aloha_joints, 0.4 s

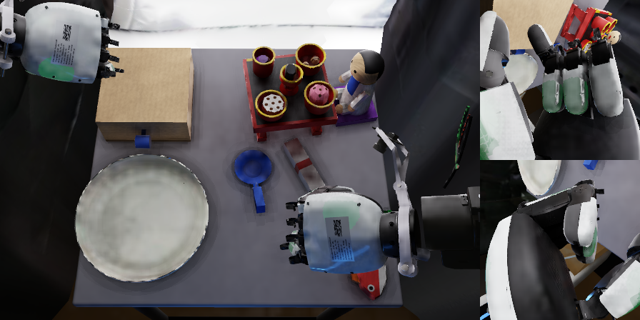R joints -37 -44 49 -79 41 -40, 326 -124 69, -24 4 -97, 2 -100 -5, 59, tips 35 112 76, 38 28 84, 11 74 12, 24 73 -4, 37 72 -19. L joints 10 -72 116 111 -79 14, 561 223 129, -8 0 -100, 0 -100 0, 27, tips 50 -100 60, 49 -48 63, 29 -76 1, 46 -71 -7, 57 -73 -27. Camera 149 0 702, 41 0 -91, 0 -100 0
[0.171, -1.265, 2.026, 1.940, -1.386, 0.250, 0.28, 0.050, -0.100, 0.060, 0.049, -0.048, 0.063, 0.029, -0.076, 0.001, 0.046, -0.071, -0.007, 0.057, -0.073, -0.027, -0.647, -0.768, 0.849, -1.385, 0.716, -0.704, 0.63, 0.035, 0.112, 0.076, 0.038, 0.028, 0.084, 0.011, 0.074, 0.012, 0.024, 0.073, -0.004, 0.037, 0.072, -0.019]

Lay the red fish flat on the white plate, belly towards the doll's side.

[0.171, -1.265, 2.026, 1.940, -1.386, 0.250, 0.33, 0.050, -0.100, 0.060, 0.049, -0.049, 0.063, 0.029, -0.076, 0.001, 0.046, -0.071, -0.007, 0.057, -0.073, -0.027, -0.762, -0.709, 0.903, -1.339, 0.841, -0.632, 0.74, 0.035, 0.113, 0.076, 0.037, 0.026, 0.084, 0.011, 0.074, 0.012, 0.024, 0.073, -0.004, 0.037, 0.072, -0.019]
